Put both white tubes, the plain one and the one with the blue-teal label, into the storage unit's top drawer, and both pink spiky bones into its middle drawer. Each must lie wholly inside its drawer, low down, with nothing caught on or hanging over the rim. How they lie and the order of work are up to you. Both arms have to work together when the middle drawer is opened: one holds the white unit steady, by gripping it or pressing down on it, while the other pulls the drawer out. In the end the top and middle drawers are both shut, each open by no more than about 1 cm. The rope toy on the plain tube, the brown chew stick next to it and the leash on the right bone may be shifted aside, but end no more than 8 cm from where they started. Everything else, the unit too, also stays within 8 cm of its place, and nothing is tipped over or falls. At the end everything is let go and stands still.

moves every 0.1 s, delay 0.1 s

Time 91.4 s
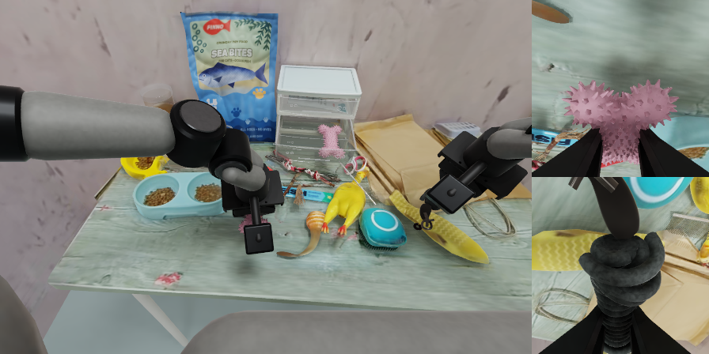C546 R582589329503597525439482577018e612504240 L493603329497598520401500486027e425516279

L516443521498506500500
L529460535496510500500
L540476540493514501500
L545488544492515500500
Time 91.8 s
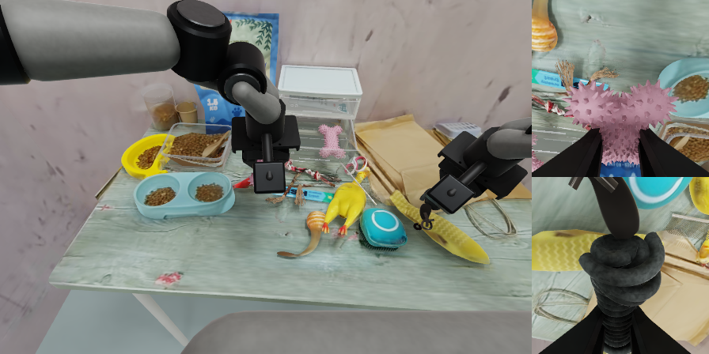C546 R582589329503597525439482577018e612504240 L501582340498599516400499496027e431510283

L546493543491515499500
L535500545491510500500
L526507545492506500500
L517512537493503500500
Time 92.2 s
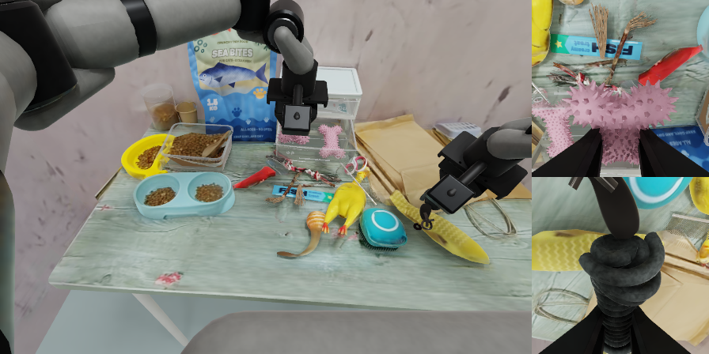C546 R582589329503597525439482577018e612504240 L514579360500600505401499511027e451519302

L513512532494502500500e563507518
L510508516496502500500e543499508
L509500503
L508494499501503499500
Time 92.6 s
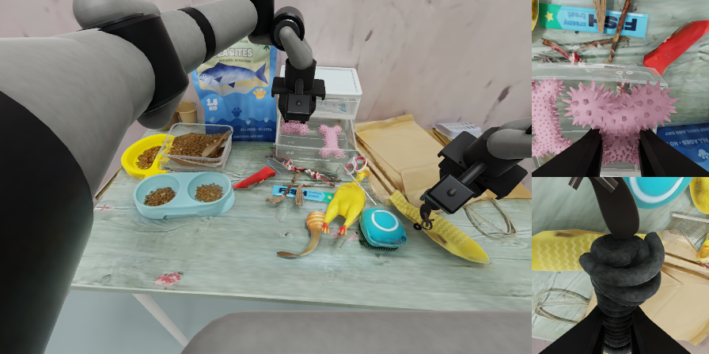C546 R582589329503597525439482577018e612504240 L516584371499600497401499511027e469523309

L503496500
L501497500
L501497500
L501498500
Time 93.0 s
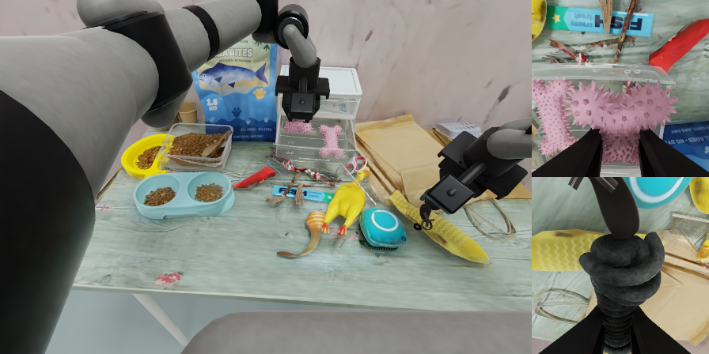C546 R582589329503597525439482577018e612504240 L518584370499600498401499513027e470523309

hold
hold
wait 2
L502510503
L505520507
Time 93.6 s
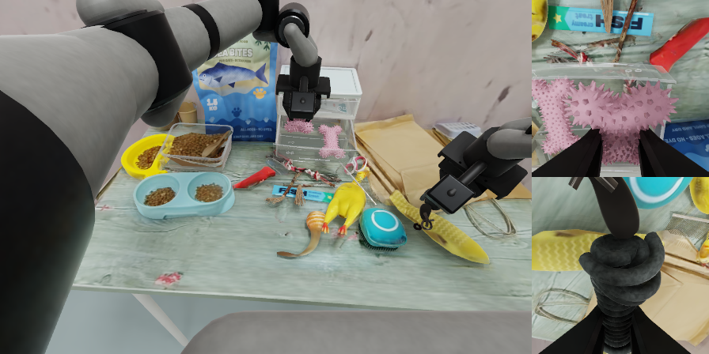C546 R582589329503597525439482577018e612504240 L518583371499600499401499514027e471523309

L507525508
L506525509499500499500e528509504
L506518510501500499500e523505503
L508512510503500499500
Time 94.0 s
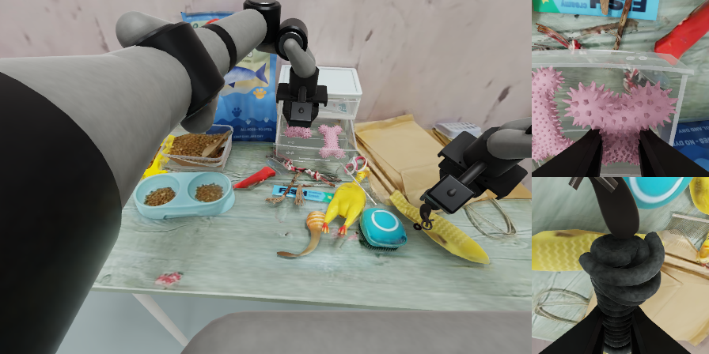C546 R582589329503597525439482577018e612504240 L518591376499600500401499513027e476527311

L507511506510501498500
L503516501515500498500
L494517499520499498500
L487513504522497497500
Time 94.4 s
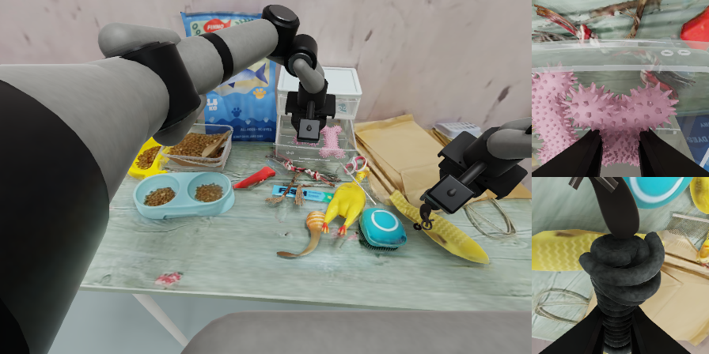C546 R582589329503597525439482577018e612504240 L524595377502598517401500515027e468530310

L488514502517499498500
L492515500512499498500
L494508502507498499500
L495505499
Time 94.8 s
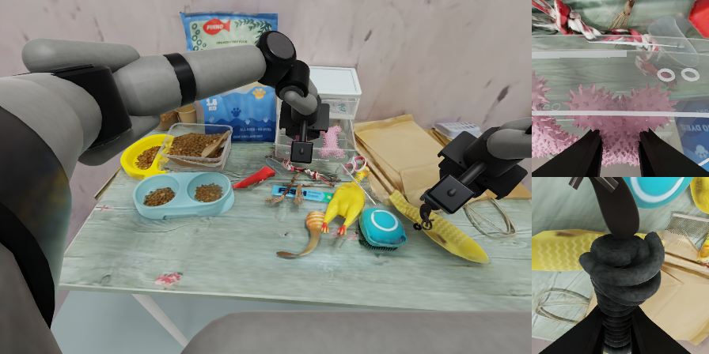C546 R582589329503597525439482577018e612504240 L521598379505592540401500514027e453532306

L498503500
L499503500
L498503500
L498503500
L499503500
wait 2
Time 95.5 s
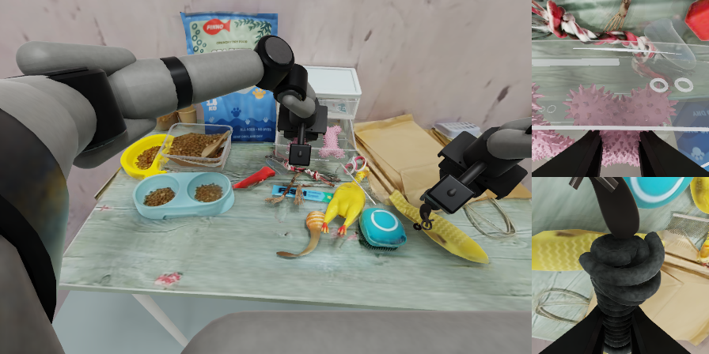C546 R582589329503597525439482577018e612504240 L520599379505591541401499513027e452532305

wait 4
L500500500500500500517
L500500500500500500517
L500500500500500500511
hold
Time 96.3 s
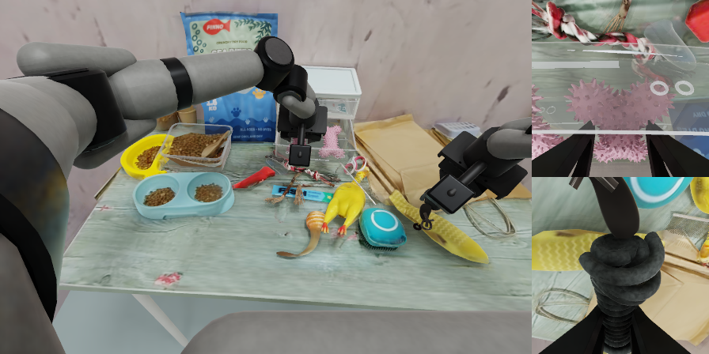C546 R582589329503597525439482577018e612504240 L520599379505591541401500513042e452532305

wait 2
L499487494
L498474488
R485501502501500499500 L494460485
R469501504 L489455485
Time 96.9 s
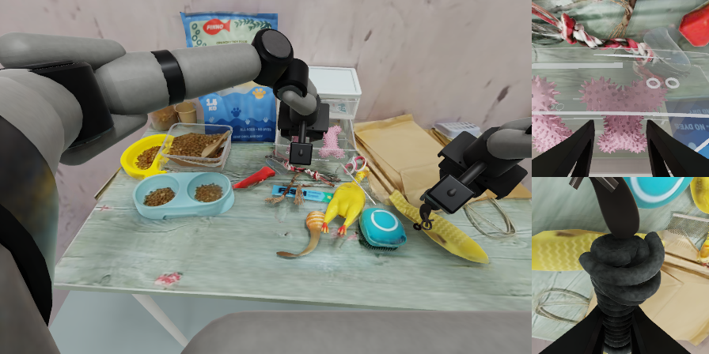C546 R581589329504596526440481578018e612505241 L520594375506592539401500514042e449529303

R448501505501498498500 L469463486
R440503505501498497500 L452470488
R437503506501497497500 L441479488
R437503506501498497500e484505554 L441483487
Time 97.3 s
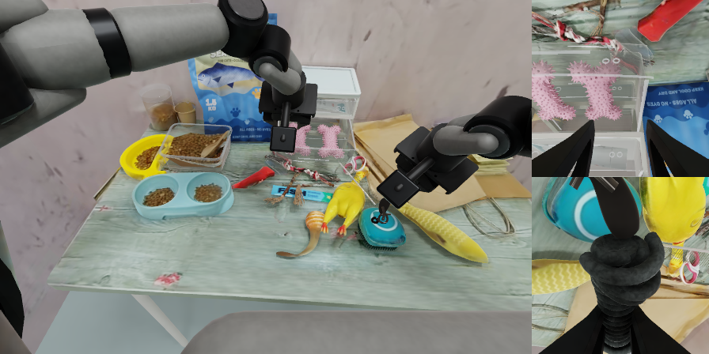C546 R563589333507596529440481577018e611507253 L508581368505591540401500514042e438519295

R437503505501498497500e476504558 L442486484500499500507
R436500507502497497500 L443488482500500500507
R437502509503498498500 L441490482501499501508
R439508507502499497500 L440491482501499501506
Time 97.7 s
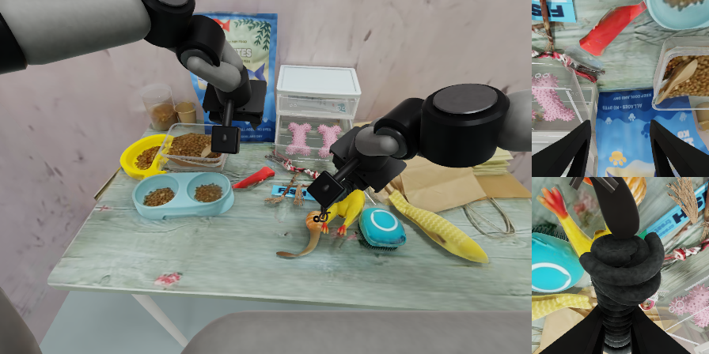C546 R538590335510594531438481576018e603510275 L485577361506592540401500513049e426513281

R447517506501498498500 L442491482500499500508
R457526503 L442492482500499500506
R471536501e469522529 L453494485501500501506
R479542500e473525524 L462497486
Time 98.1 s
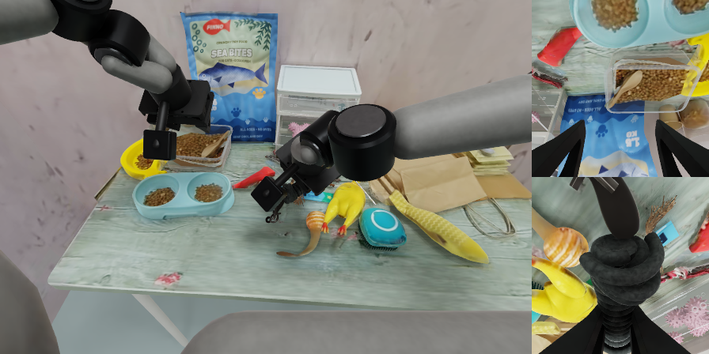C546 R519597339511593534437481575018e589517293 L462573355505591541401500513057e419509266

R484535499 L482498492
R487528498 L495498497
R495522501
R498520501
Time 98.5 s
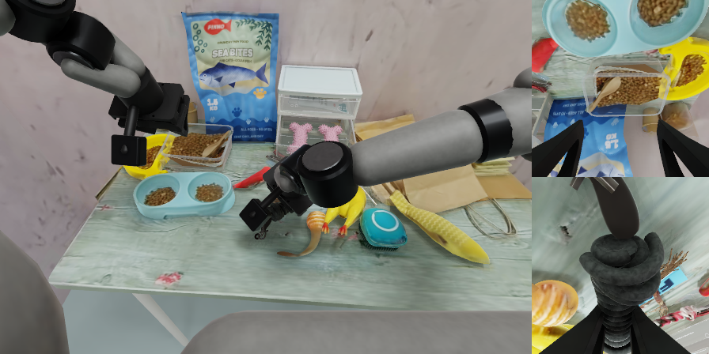C546 R514610339512594532437482575018e582525299 L455573352504591541401499512059e417507261

R499512500
R499505500
hold
hold
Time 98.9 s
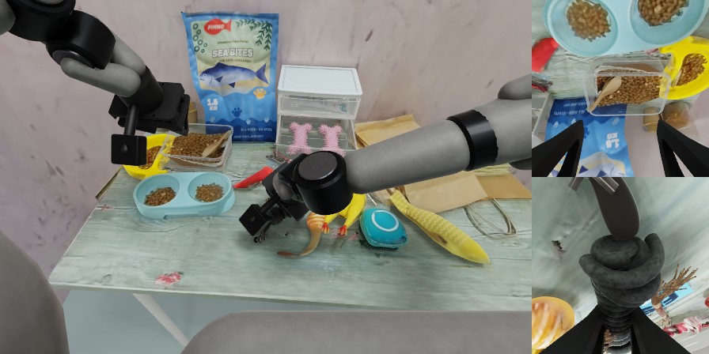C546 R514613339512594533437482575018e581528300 L455573352505591541401499513059e417507261

hold
R500501500501500499521
R500501500501500499521
R500501500500500500513
hold
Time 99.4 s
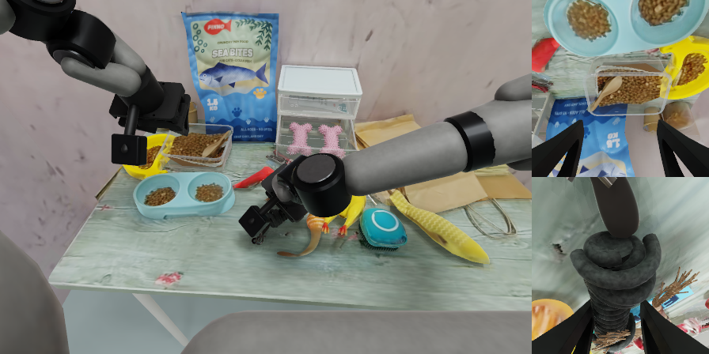C546 R514614339512594533437482575037e581528300 L455573352505591541401499513059e417507261

hold
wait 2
R498486495
R496471490
R501466499503491496495
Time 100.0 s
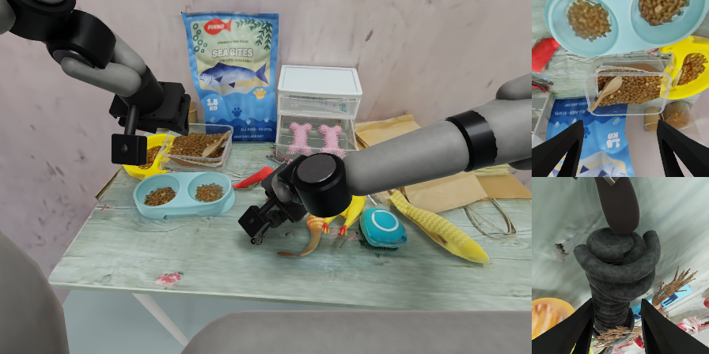C546 R513611337512594533436481575037e581526300 L455573352505591541401499513059e417507261

R509469512505483493495
R518478521506479491491
R520485524507478490491
R519488527507478490491
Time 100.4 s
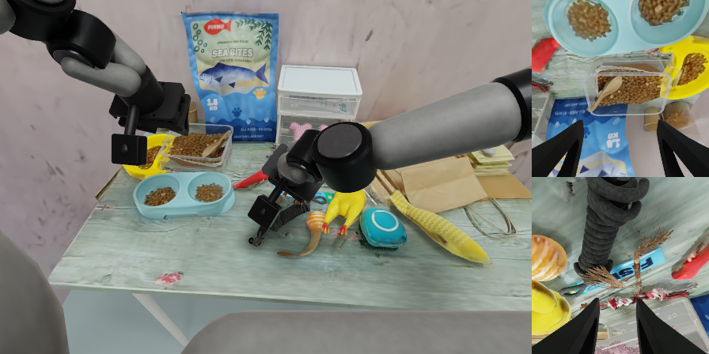C546 R515600342510590542418484555027e584515294 L455573352505591541401499513059e417507261

R519487529508478490491
R518490530507479490491
R517495530506480488492
R513498528504487491493
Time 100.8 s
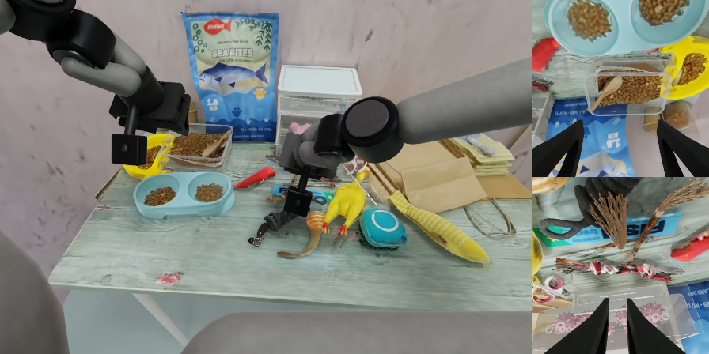C546 R522597354507584553403493524013e587509290 L455573352505591541401499513059e417507261

R508499523503492495495
R502500523501496498495
R500500525
R501499533
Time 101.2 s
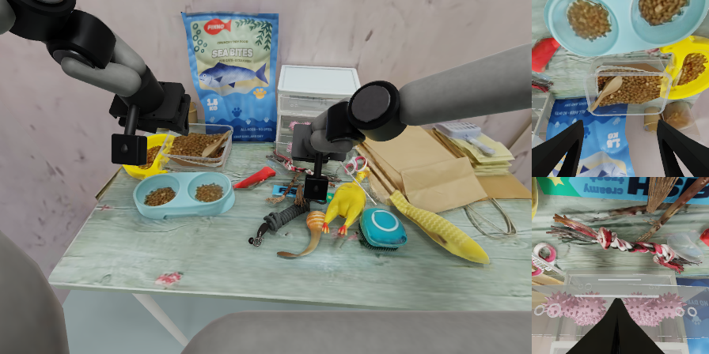C546 R527596365509582557401500515000e585508291 L455573352505591541401499513059e417507261

R502501535
R503502537
R503502536
R501502527
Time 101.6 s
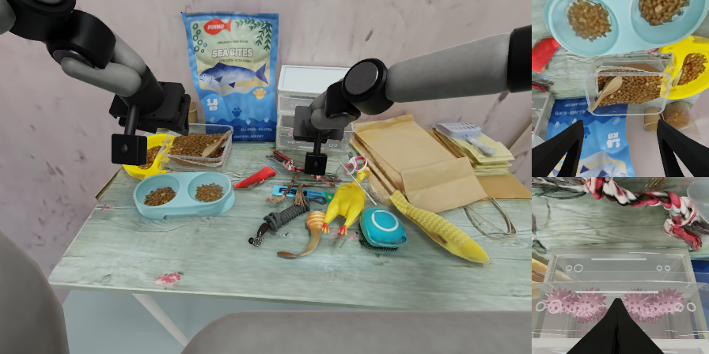C546 R529596380509581557401500515000e581512295 L455573352505591541401499513059e417507261

R500502519
R498502513
R498501513
R497501507
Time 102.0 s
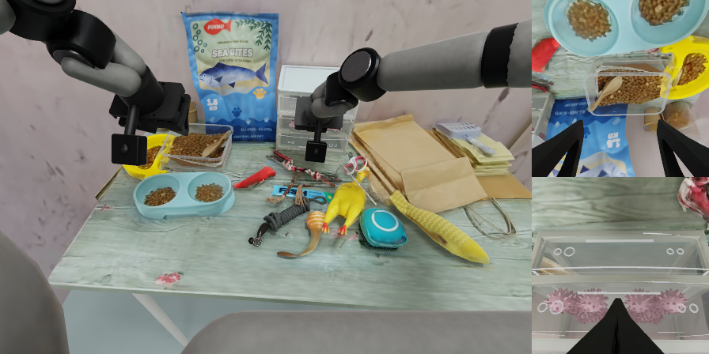C546 R531596388509582557401500515000e578515299 L455573352505591541401499513059e417507261

R498500503
hold
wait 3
R497494487500500500505
R495489474500500500505
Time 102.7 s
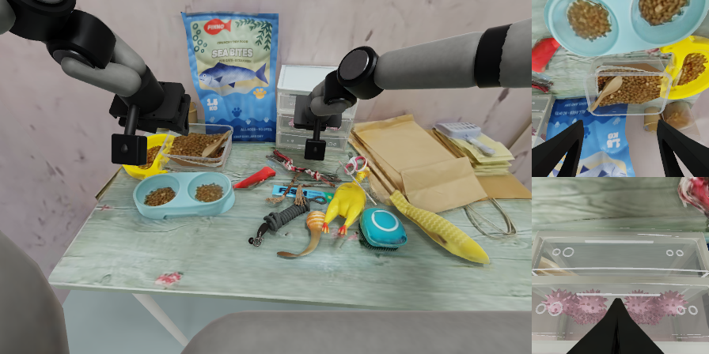C546 R530596389508582557401500514000e578515299 L455573352505591541401499513059e417507261

R496481461499499500515
R506476460498501499515
R513468459496502499540
R512463457495502500537
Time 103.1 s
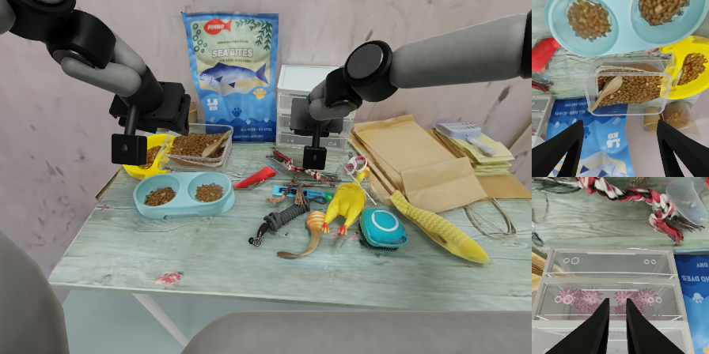C546 R526589374506583555401499512020e583507292 L455573352505591541401499513059e417507261

R512468464496502500540
R511476471496502499525
R509489483497501499513
R505497492
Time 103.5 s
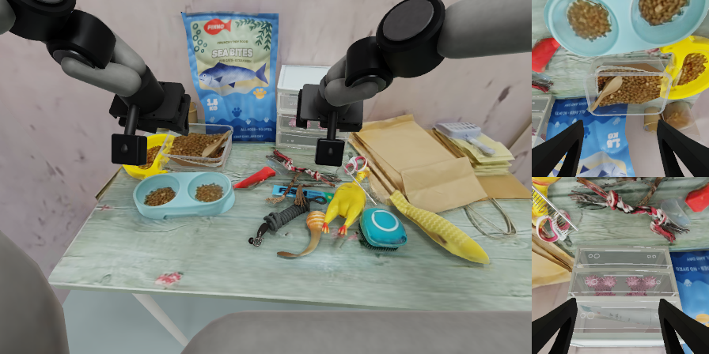C546 R529577361506586551401499513068e588498282 L455573352505591541401499513059e417507261

R503501497
R501502496
R501502496
R501502497
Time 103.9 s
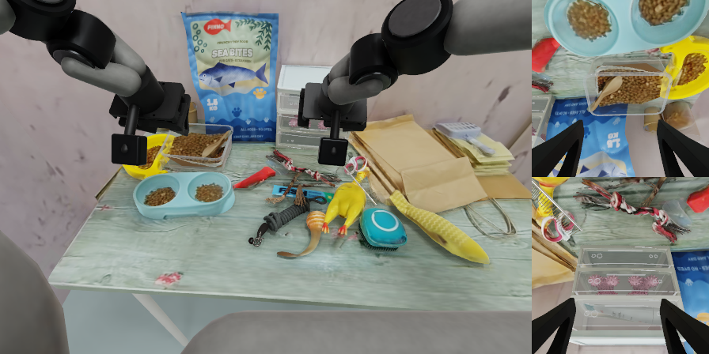C546 R530577361506586551401499513069e589498281 L455573352505591541401499513059e417507261

R502502497
R502502498
R501501499
hold
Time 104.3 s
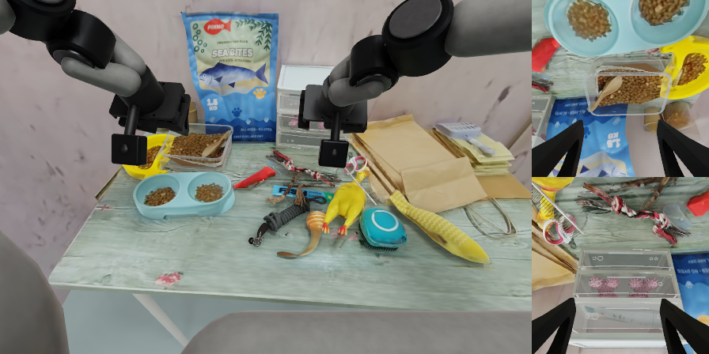C546 R530577360506586550401499513069e589498281 L455573352505591541401499513059e417507261

hold
hold
hold
hold
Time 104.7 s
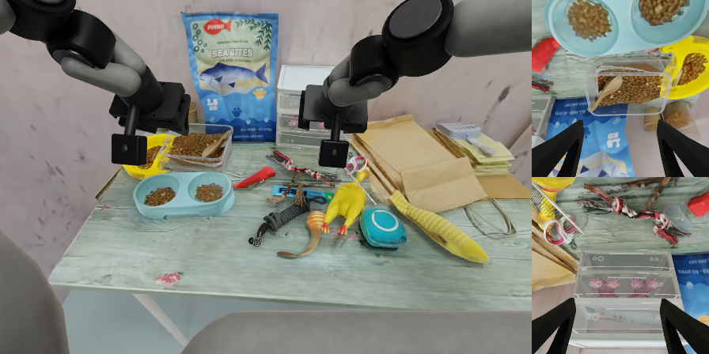C546 R530577360506586550401500513069e589498281 L455573352505591541401499513059e417507261

hold
hold
hold
hold
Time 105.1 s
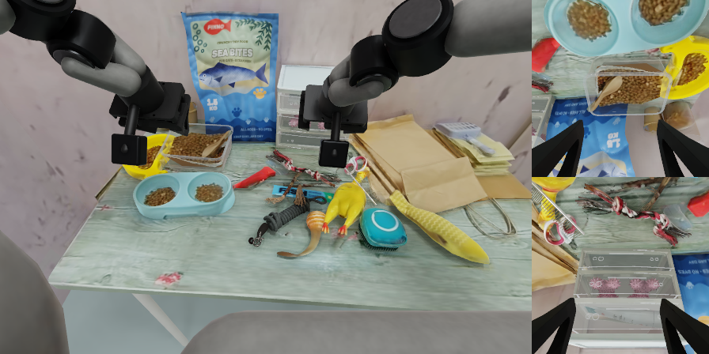C546 R530577360506586550401500513069e589498281 L455573352505591541401499513059e417507261

hold
hold
hold
hold
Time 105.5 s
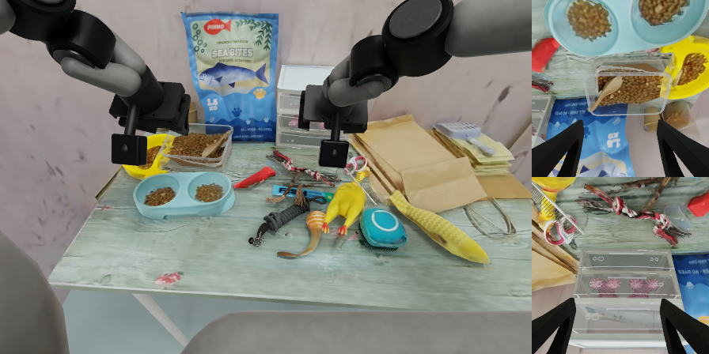C546 R530577360506586550401500513069e589498281 L455573352505591541401499513059e417507261

done
